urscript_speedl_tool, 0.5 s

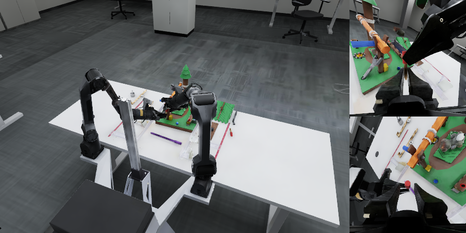R -42 762 1026, -56 77 31, 83 49 27, 35. L -66 795 1013, 87 33 36, 46 -32 -83, 7. Camera 926, 0 62 78, 100 1 0

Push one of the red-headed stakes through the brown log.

speedl(in_tool([0.000, -0.002, 0.004, 0.00, 0.00, 0.00]), a=5) # right
rq_move(204) # right
speedl(in_tool([0.000, 0.000, 0.000, 0.00, 0.00, 0.00]), a=5) # left
rq_move(255) # left
